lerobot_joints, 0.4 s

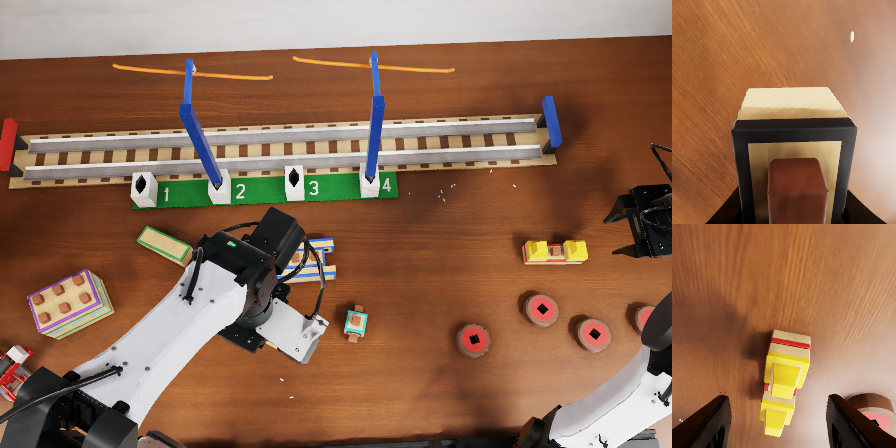R joints -36 115 90 -71 -16 46, 317 -423 90, 9 27 -96, -99 -10 -13, 48. L joints -30 88 56 -62 -1 89, 203 132 75, -5 4 -100, -87 50 6, 32. Camera 29 22 899, 37 -1 -93, -4 -100 0
{"right_j1.pos": -35.8, "right_j2.pos": 114.5, "right_j3.pos": 90.4, "right_j4.pos": -71.0, "right_j5.pos": -15.8, "right_j6.pos": 46.0, "right_grip.pos": 51, "left_j1.pos": -30.3, "left_j2.pos": 88.2, "left_j3.pos": 55.9, "left_j4.pos": -61.6, "left_j5.pos": -0.9, "left_j6.pos": 89.0, "left_grip.pos": 34}

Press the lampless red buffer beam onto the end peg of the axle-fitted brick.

{"right_j1.pos": -40.8, "right_j2.pos": 109.1, "right_j3.pos": 84.7, "right_j4.pos": -63.7, "right_j5.pos": -21.4, "right_j6.pos": 23.1, "right_grip.pos": 52, "left_j1.pos": -30.2, "left_j2.pos": 87.0, "left_j3.pos": 57.8, "left_j4.pos": -62.1, "left_j5.pos": -0.5, "left_j6.pos": 89.4, "left_grip.pos": 0}
